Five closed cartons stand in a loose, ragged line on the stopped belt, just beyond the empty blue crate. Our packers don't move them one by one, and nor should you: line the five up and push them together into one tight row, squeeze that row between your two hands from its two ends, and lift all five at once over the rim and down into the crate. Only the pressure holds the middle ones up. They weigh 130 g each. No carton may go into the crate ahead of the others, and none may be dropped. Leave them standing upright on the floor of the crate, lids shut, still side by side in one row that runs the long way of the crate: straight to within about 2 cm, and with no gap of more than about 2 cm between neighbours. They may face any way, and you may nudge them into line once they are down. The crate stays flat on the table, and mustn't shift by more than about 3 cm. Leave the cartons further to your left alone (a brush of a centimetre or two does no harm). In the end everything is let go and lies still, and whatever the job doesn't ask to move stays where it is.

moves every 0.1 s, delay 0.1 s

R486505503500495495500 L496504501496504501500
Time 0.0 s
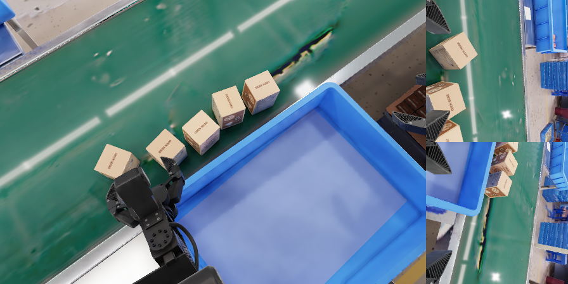C572 R608657332437559552562497579108e678646232 L460661287459560569586501551109e524648185

R472510506501489491500 L492508503491508502500
R475506505501490493500 L492505502493506502500
R476507505500491492500 L493504503493506502500
R470509507501489490500 L493509503491509502500
R476505506502491493500 L492504502493507502500e472481497
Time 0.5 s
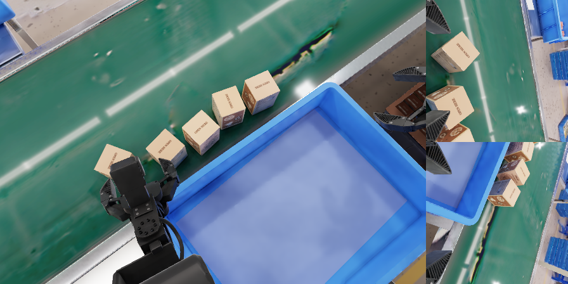C572 R597661334439567542548489587108e681644249 L457664288465567565591509540109e513643184

R476507506501491492494 L491505502493506502495e473479498
R470511507500488490494 L489507503491508502495
R476505506501491493495 L491504502493506502495
R477506506501491492495 L491504503493506503495
R470510506501488490500 L492508503491509502500
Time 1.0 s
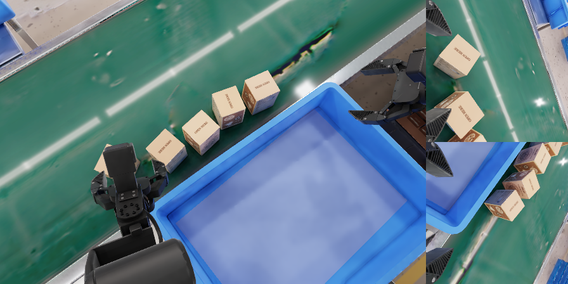C572 R585665337443575533531482593102e678638270 L454667290471575560595516526104e500632184

R477506506501491493500 L491504502493506502500
R476506506501491492500 L490504502493506503500
R470509507501489490500 L491508503491509502500
R477505507501491493500 L490504501493506502500
R477505507501491492500 L489503502493506503500
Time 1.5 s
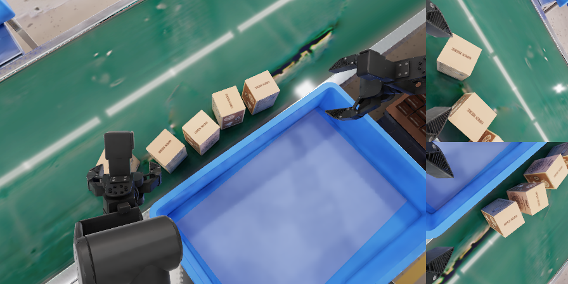C572 R571670340450583525510478597100e669630289 L451671291477582552597520510102e492621187

R472509508501489490500 L490507502491508503500
R476504507502491493500 L490504501493506503500e490477510
R477504509502491492500 L490504502493506502500e492477512
R471509508501489490500 L488507501490508503500
R477505507501492493500 L490504501493506503500
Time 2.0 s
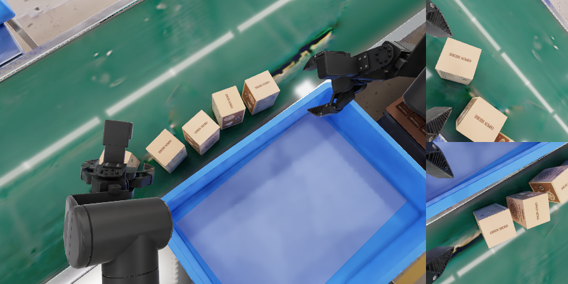C572 R559674343459590517490477597100e657621300 L447675292481588543597523494102e488611192

R477505507502491492500 L492504503493506502500
R474508509502490490500 L491507503491508502500
R476505506501492493500 L492504503493506502500
R481503507501493494500 L493504502495505502500
R484505507501493494500 L493504502495505502500
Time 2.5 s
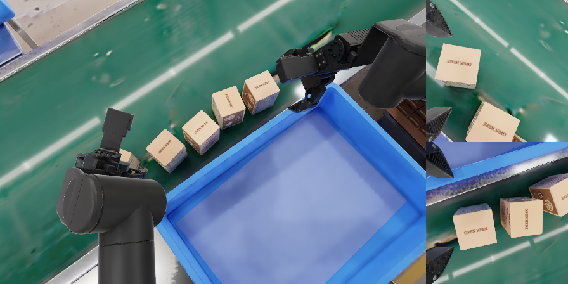C572 R547678345469594513471478593100e641614306 L443678293483593533595525480102e488604200

R484504505501494495500 L495504501495504502500
R488504505501496495500 L495502502496503501500
R490503504501496496500 L497502502497503501500
R493502502500497498500 L497501501498502501500
R496501502500498498500 L498501500498502500500
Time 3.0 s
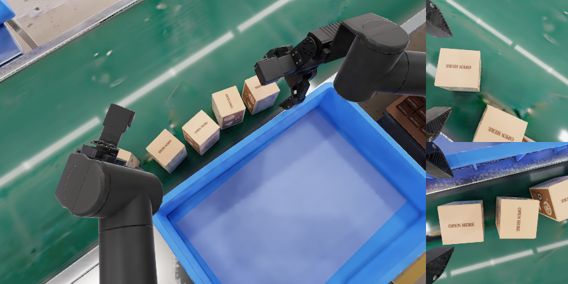C572 R540680347476596511461480590100e630610307 L441680293483595527593525472102e490602206

R496502502500498498500 L498501501498502500500
R494502502501498498500 L498501501498502501500
R494502502501498497500 L498501501
R494502501500497498500 L498501501498502501500
R496501502
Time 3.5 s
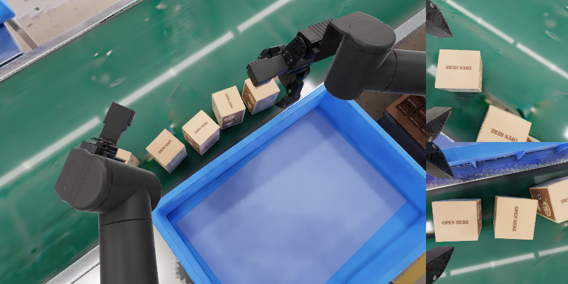C572 R538681348479597510457481588100e626609306 L440681293483595525592524468102e491601208

R500501502
hold
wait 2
R497511502500500499494 L498513505500500500494
R495522505500500499494 L495527510500500500494
R496522504500500500492 L496528507500500499492
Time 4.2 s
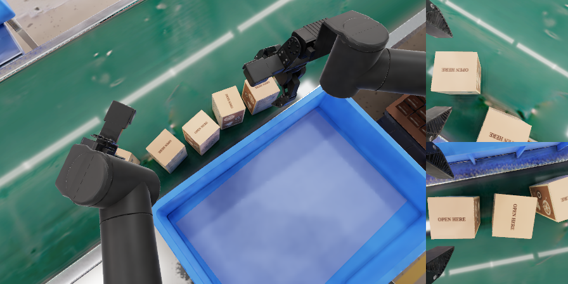C572 R536684349479597510456481588098e624609306 L439683296483595525591525467100e493601211

R499517503500501500494 L496520502499500499495
R499508501500501500488 L497510500499499500488
R499502500500500500488 L500503500500499500488
R500500501500500500488 L499500500500500500488
R501500501500500500488 L499500499500500500488
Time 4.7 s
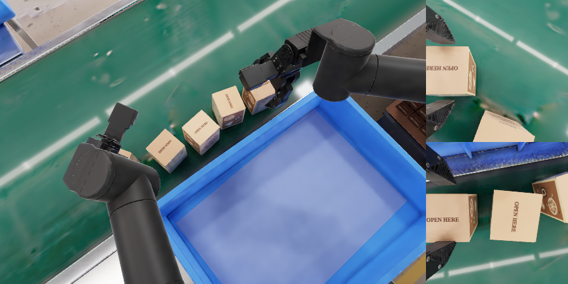C572 R535689350480597510456482588083e621611304 L438690297484596524591524466085e500603220

R500500500500500500488 L500500499500500500488e497501497
R500500500500500500488 L500500499500500500488
R500500500500500500488 L499501499500499500488
R500500500500500500488 L500501499500499500488
R500500499500500500488 L500501499500500500488
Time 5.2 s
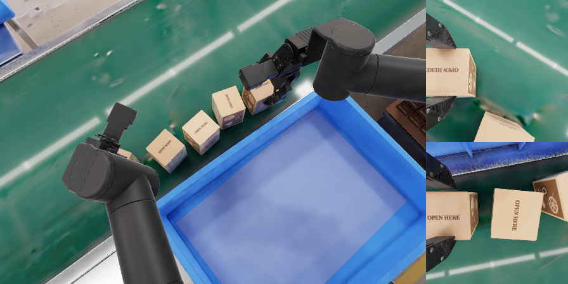C572 R535689350480597511456481588070e621611304 L438690298483596524591524467071e500603219

R500500499500500500494 L501502499500500500494
R500501500500500500494 L500502499500500500494
R498500500500497500494 L510501497500508500494
R496500500500494500504 L518501494500516500504
R495500501500493500500 L523501492499520500500
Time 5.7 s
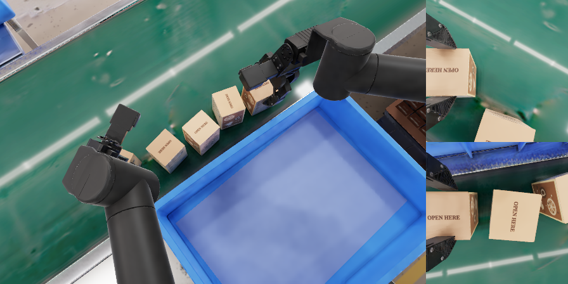C572 R534689350479597510453481587070e621611304 L440689297485595526588525460071e497604214

R495499501500493500500 L524501494499520500500
R494499501501493500500 L524500494500520500500
R494499501501493499500 L524500493500520500500
R493499500500494499500 L523500496500518500500
R493499500500495500500 L524500499500516500500
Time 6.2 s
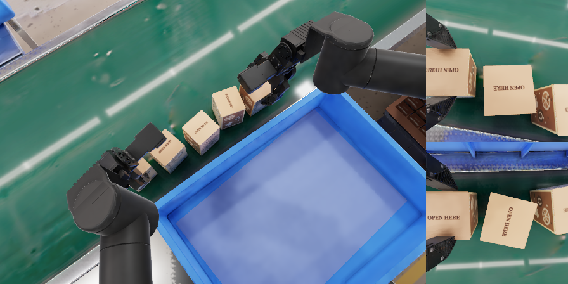C572 R532689350479597507443482580070e619610304 L451689294495595529569525432071e488604200

R493499499501497500500 L526500507500510500500
R494499498 L525500513499504500500
R494499497 L523500515
R495499497 L521499514
R495499497 L516500511
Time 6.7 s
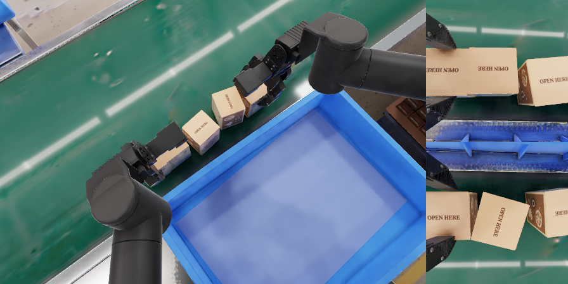C572 R529689348479597506440482578070e616609303 L462690298498596529561524425071e488604201

R494499497 L514499510
R495499498 L513499509
R496499498 L511499507
R497499499 L511499507
R497499500 L508499506
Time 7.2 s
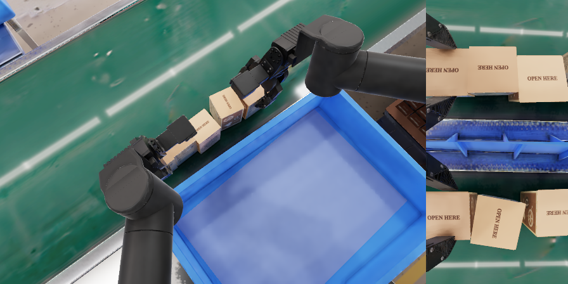C572 R527689347479597506440482578070e615610302 L466690301498596528561524425071e490605203

R496499499 L508499506
R495499498 L508499506
R495499497 L509499507
R496499498 L507499506
R498499500 L505499504
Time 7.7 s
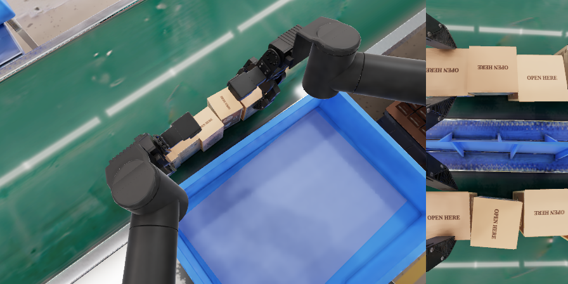C572 R526689346479598506440482578070e614610302 L468690302498596528561524424071e490605204

L503499503
L503499503
L503499503
L503499503
L503499503
L503499503
L502499502
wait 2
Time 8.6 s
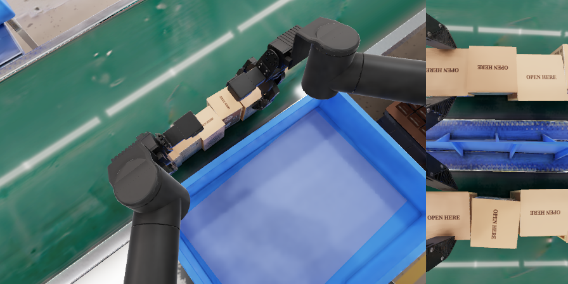C572 R525689346479597506440482578070e613610302 L469690303498596529561524424071e491605205

R500500500500499500517 L501499501501501500516
R500500500500499500517 L501500501501501500516
R500500500500500500513 L499500499500500500513
R501501500499500500505 L497500498500499500506
L497500499
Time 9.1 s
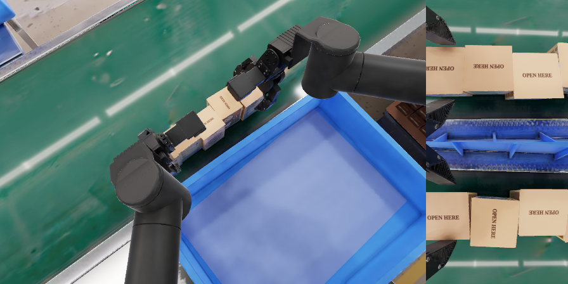C572 R525688346478597506439481577085e613609302 L470690304499596529560524423085e491605205

L498500499
hold
hold
R512500508 L487500490
R524500518 L476500481
R531501525 L470500477
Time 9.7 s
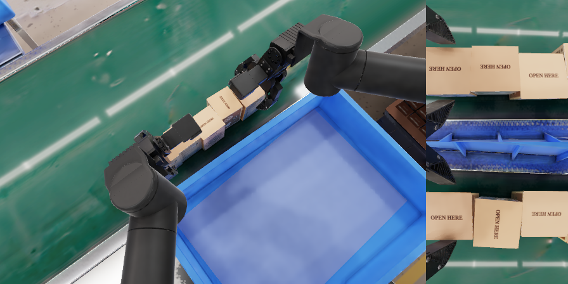C572 R528688348478597506439482577086e615609303 L466689301499595530560525424086e490605203

R519501515 L483500486
R513504510502500502500 L487504490501500501500
R512508509503499504500 L488507491502501501500
R513512509505499508460 L488509491505501502460
R507512506507499512460 L492509495508501503460
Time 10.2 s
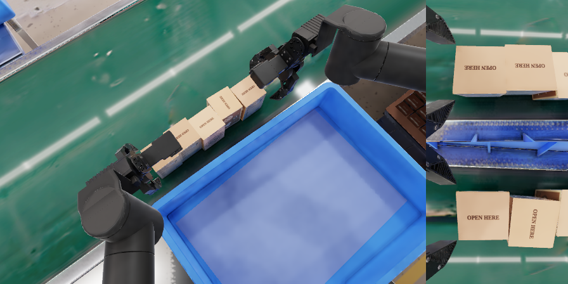C572 R536690356473596509440476576082e625611305 L457691294497595532559527424083e487605196

R505514499504499508460 L500511496505501502460
R504514496502499504469 L504512498502501500468
R500511496501499503482 L504510501502501500480
R502511496500500501490 L503510500501500500490
R498508495 L507508502
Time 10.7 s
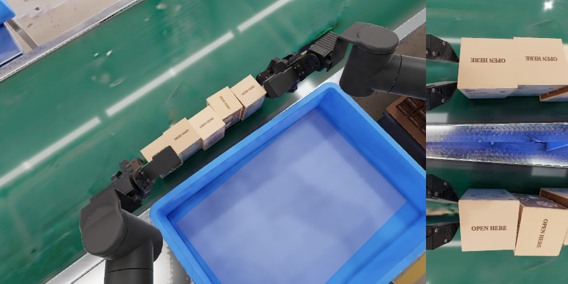C572 R538696356462591514442465573031e634616304 L456696293495592539558534426031e486608191

R495506494 L509505505
R490503492 L512503509
R489503491 L514502511500501500500
R486501489500498499500 L517501513500503500500
R483501487500497500500 L520500515500504500500
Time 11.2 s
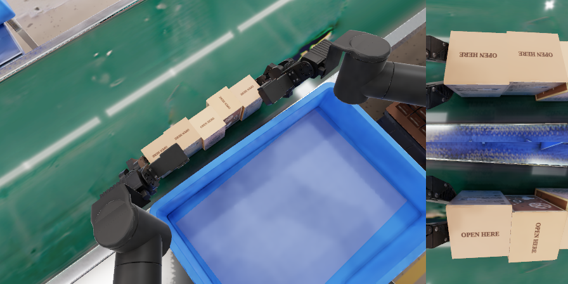C572 R535698353463592515443465574029e632618303 L459698295495592539558534426030e488609193

R482500485499496501500 L521499515500504499500
R480499482499496501500 L523499515501504499500
R482494482499496501500 L522494514501504498500
R483489482498496502500 L522489513502505498500
R483480482498495503500 L522481513502505498500
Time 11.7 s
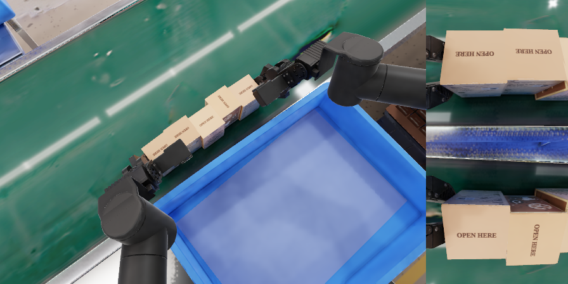C572 R534698353466593516442466574029e630618303 L460699296493593537558534426030e488609195

R482472484499495503500 L521473514502505498500
R480471485500495504500 L520471515503505498500
R480473485500495504500 L520474515503504498500
R482482484499495503500 L521483514503504497500
R482488485499496503500 L521489515503505497500
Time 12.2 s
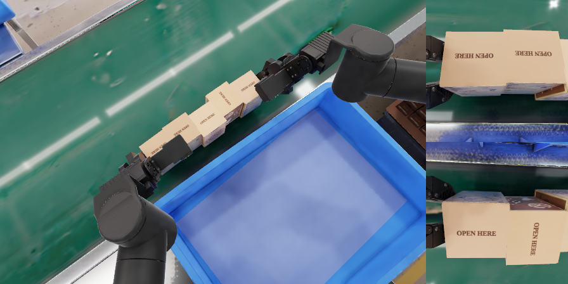C572 R534690353466593516442466574029e632616304 L460690296492593536558534426030e486606193

R482492484499496503500 L521493514502505497500
R482493484499495503500 L521493514503505498500
R482493484499495503500 L521493514503505498500
R482493484499495503500 L521494514502505498500
R482493484498495503500 L521494514502505497500
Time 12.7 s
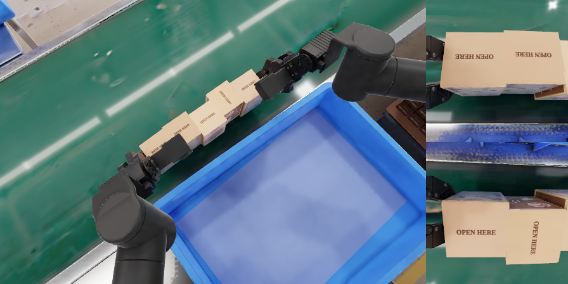C572 R534690353466593516442466574029e632615305 L460690296493593537558534426030e486606193

R482493484498495503500 L521494514502505498500
R482493484499495503500 L521494514503505498500
R482493484499496503500 L521494514503505498500
R482493484499496503500 L521494514502505498500
R481471483499495503500 L520472513502505498500
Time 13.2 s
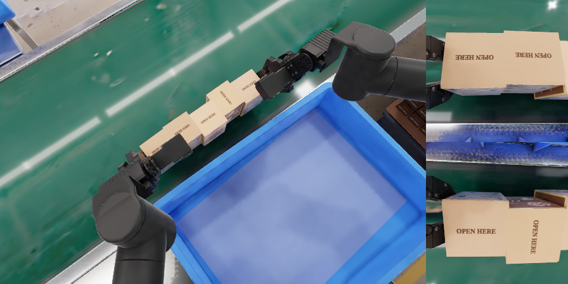C572 R534690353466593516442466574029e632615305 L460690296493593537558534426030e486605193

R481449483499495503500 L520450513502505498500
R483437483500495505500 L522438513504505498500
R489440479500495505500 L527440509504505498500
R499450468499495503500 L537450498503505498500
R505456461499496503500 L543456491503505498500
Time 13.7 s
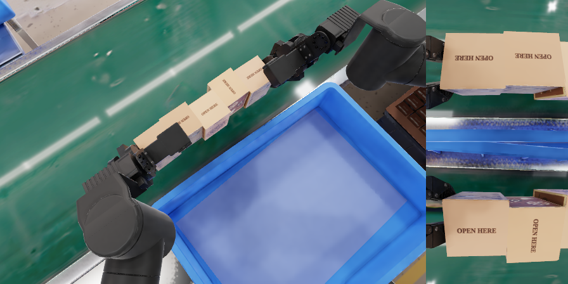C572 R536669350466593516443466575029e637610308 L462669294493593536559533426030e482598188

R508471458500495503500 L546471487503506498500
R509484458500494503500 L546482487502507498500
R509492458499494502500 L546490487501507498500
R509494458499495502500 L546493487502506498500
R510496456499495502500 L547495485502506498500
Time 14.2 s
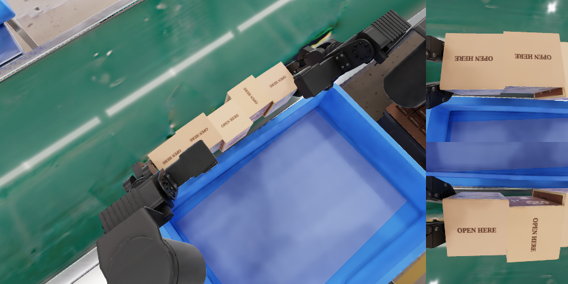C572 R547660339465592517444465575029e650608309 L474660282492593537559534427030e480594176

R511497455499494502500 L547496484502507497500
R512498455499494502500 L547497485502507497500
R512500455499494502500 L547498484502507498500
R510501457498494501500 L546498486502507498500
R508509460498494501500 L544507488502507498500e503511492
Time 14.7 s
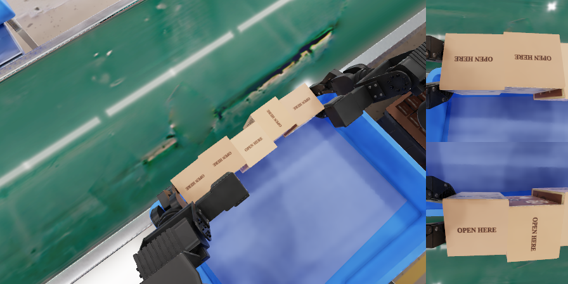C572 R560660326465592518446465576029e661609306 L486661269492593537560534428030e480595167

R507516461499494502500 L542515490502507498500e504515492
R505519462498494502500 L540517491501507497500
R501522467498493502500 L535520496502507498500
R498527470498493502500 L533525499503507498500
R497529469498494502500 L533528498502507497500
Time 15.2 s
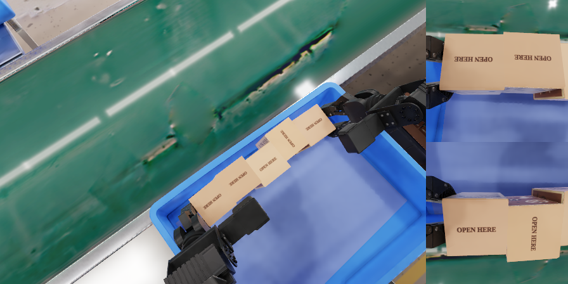C572 R567671318465592519446464576029e669613302 L494671262491592537560535428030e481600162

R494530473498494502500 L529529502501507497500
R490529477498494502500 L525528506502507497500
R489526479497494502500 L524526508502507497500
R488518480497494502500 L523517509502506497500
R488513482498495502500 L523512511503506497500
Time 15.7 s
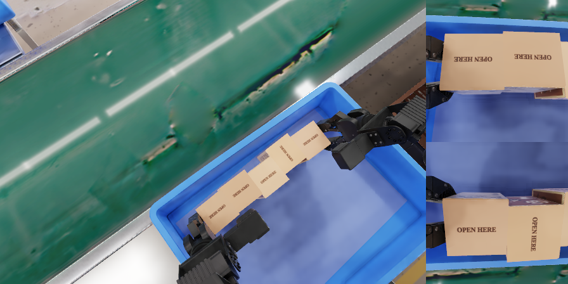C572 R570686315466592518445465575029e672618297 L496687258492593536559534426030e483605161

R486511483498495503500 L522510512503506497500
R486510481498495503500 L522509511502506497500
R486508482497495503500 L522506512503506497500
R486505483498495503500 L522503512503505497500
R486503482498495503500 L522502512503505497500
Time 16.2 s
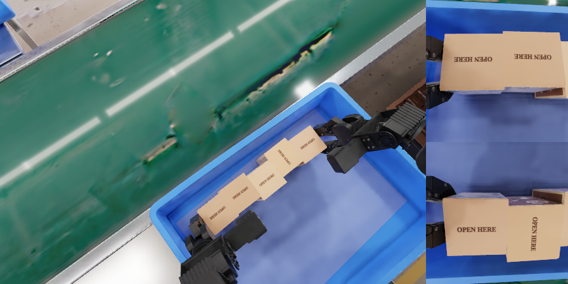C572 R570693315466592518444465575029e672620296 L496694258492593536558533426030e484608161

R485502482498495503500 L521501512503505497500
R485502482498495503500 L521501512503506497500
R486502483498495503500 L522501512503506497500
R486502483498495503500 L522501512503505497500
R485500482498495503500 L522499511503505497500
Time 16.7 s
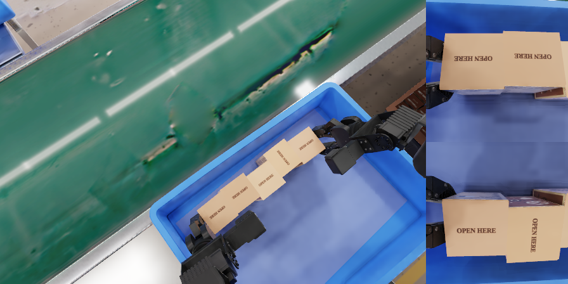C572 R570696315466592519444464575029e672621295 L496696259492593536558534426030e485609161

R485498482497495503500 L523498510503505497500
R485497482497495503500 L523497510502505496500
R486496482498495503500 L523497509502505496500
R486496481498495503500 L523497509502505496500
R486496481498495503500 L523497510502505496500
R486496481497495503500 L523497510502505496500
R486496481497495503500 L523497509502505497500
R492498490499497502500 L513498505501503498500
R499500498500499501500 L502499501501501499500
R506493502 L497492496
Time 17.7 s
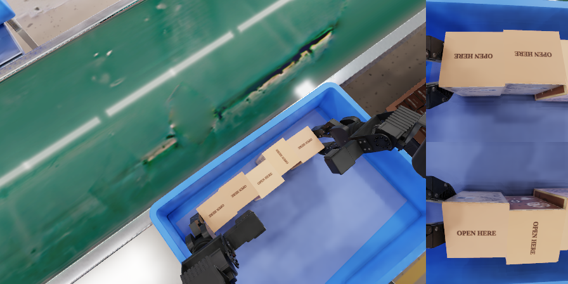C572 R571697315466592519444464575029e672621295 L496697259491593537558535426030e485609161

R511486506 L491486491
R512469508 L490470490
R513457507499500501500 L491457491501501499500
R509450506499499502532 L493450495502502499531
R508449508500499502532 L493449496502502499531
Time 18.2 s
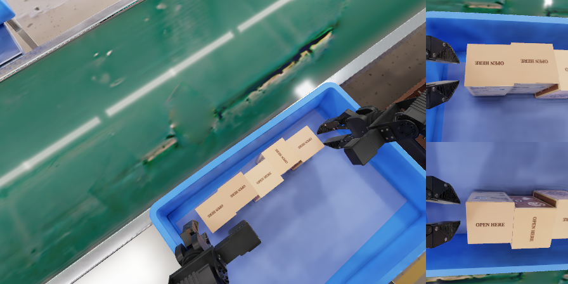C572 R576683316464592515443466575033e679614296 L493684254495593537558533425033e483601153

R504459505501499501540 L497458499502501500540
R501468504502500501540 L498468502502500501540
R499483501501500501540 L501484502501500500540
R499493502500500501532 L500494501500500500532
R500499500500500500519 L501499500500500500519
